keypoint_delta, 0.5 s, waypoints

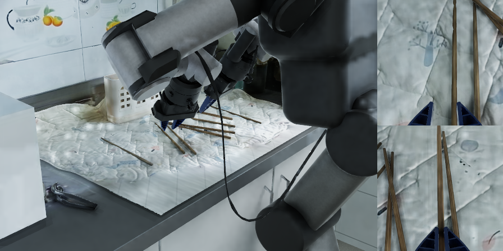R 47 493 1352, -48 82 31, 55 0 84, 5. L -52 491 1205, -23 82 52, 91 0 40, 21. Camera 547, 0 37 93, 100 0 0

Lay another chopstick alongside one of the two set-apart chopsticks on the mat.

R581507539521501533524501519 L506498506507499504498499502
